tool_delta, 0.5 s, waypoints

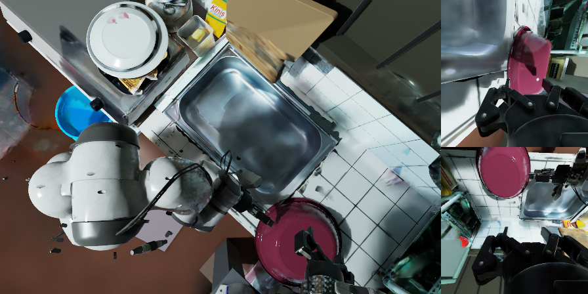R 249 694 -160, 33 87 37, -74 0 67, 89. L 161 1032 -154, 70 49 -52, 39 -87 -29, 88. Camera 1082, 0 99 11, 100 0 0

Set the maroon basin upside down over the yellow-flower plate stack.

L501533432510500499499
